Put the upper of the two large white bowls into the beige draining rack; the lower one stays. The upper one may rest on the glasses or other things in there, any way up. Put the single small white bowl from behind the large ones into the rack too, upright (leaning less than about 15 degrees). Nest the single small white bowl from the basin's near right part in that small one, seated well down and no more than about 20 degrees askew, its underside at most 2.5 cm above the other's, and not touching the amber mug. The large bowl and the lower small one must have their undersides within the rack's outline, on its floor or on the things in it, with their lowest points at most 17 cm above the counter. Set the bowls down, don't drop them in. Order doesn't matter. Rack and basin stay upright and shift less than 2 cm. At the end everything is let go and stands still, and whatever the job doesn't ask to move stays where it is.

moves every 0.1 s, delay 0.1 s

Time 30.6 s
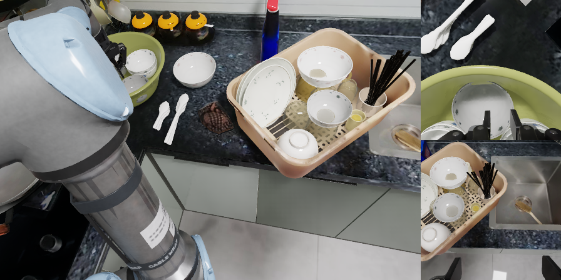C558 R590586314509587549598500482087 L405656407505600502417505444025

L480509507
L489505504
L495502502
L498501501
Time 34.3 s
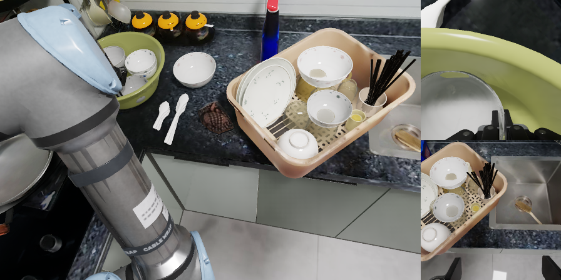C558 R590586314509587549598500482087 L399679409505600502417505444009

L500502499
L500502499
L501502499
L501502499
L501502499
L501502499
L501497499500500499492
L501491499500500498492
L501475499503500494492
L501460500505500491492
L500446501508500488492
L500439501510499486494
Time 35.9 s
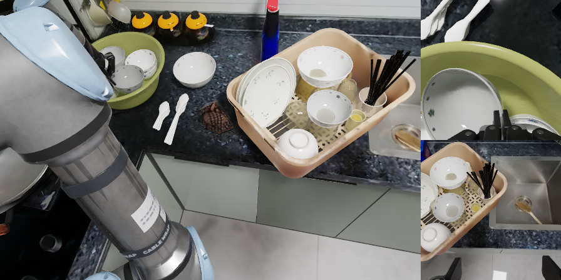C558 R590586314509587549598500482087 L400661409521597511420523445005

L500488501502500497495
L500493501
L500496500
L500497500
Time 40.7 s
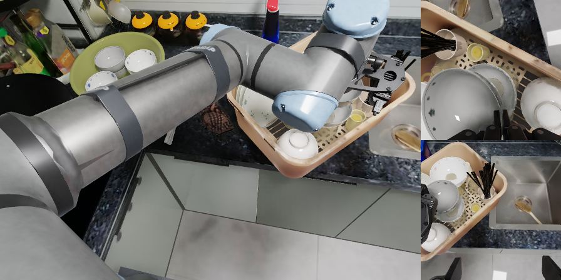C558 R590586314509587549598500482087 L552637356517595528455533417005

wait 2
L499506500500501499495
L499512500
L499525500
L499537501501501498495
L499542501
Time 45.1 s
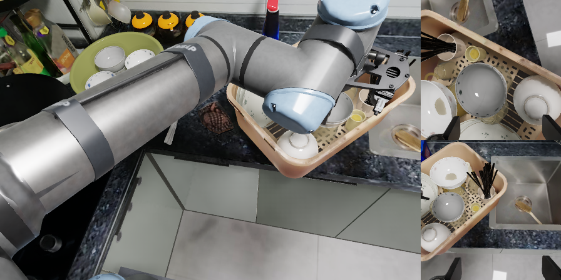C558 R590586314509587549598500482087 L549628351519594528455533417088

hold
hold
hold
hold
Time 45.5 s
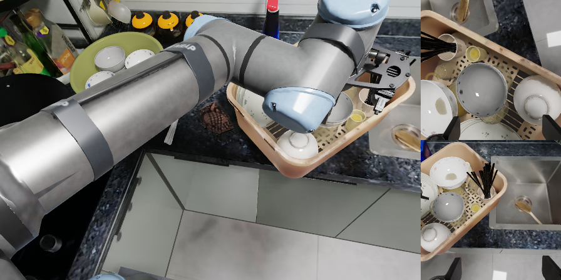C558 R590586314509587549598500482087 L549628351519594528455533417088

hold
hold
hold
hold
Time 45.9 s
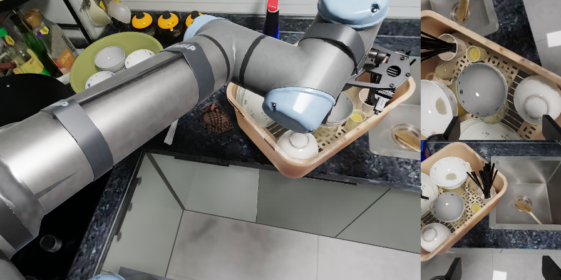C558 R590586314509587549598500482087 L549628351519594528455534417088

hold
hold
hold
hold
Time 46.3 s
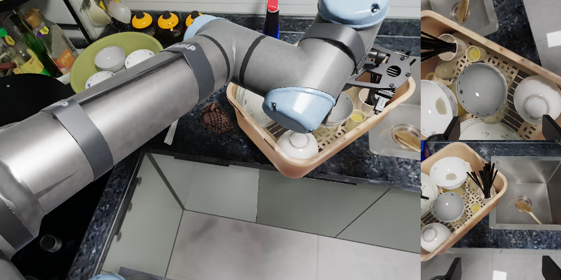C558 R590586314509587549598500482087 L549628351519594528455534417088

hold
hold
hold
hold
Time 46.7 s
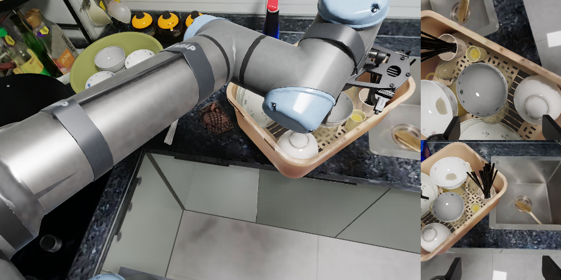C558 R590586314509587549598500482087 L549628351519594528455534417088

done
